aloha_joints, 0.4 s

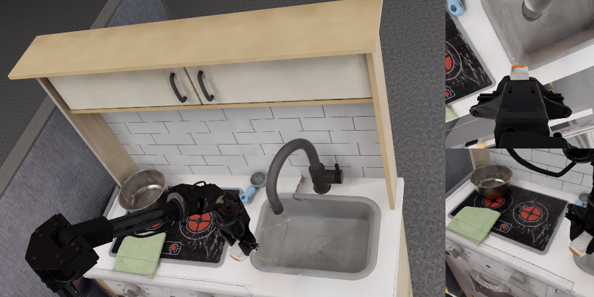R joints -30 6 28 1 55 -9, 244 -137 143, 0 -1 -100, -39 -92 0, 25. Camera -188 -513 957, 57 42 -70, 28 -91 -31
[-0.524, 0.100, 0.494, 0.024, 0.968, -0.150, 0.49]

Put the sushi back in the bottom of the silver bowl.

[-0.321, 0.049, 0.529, 0.032, 0.975, -0.070, 0.29]
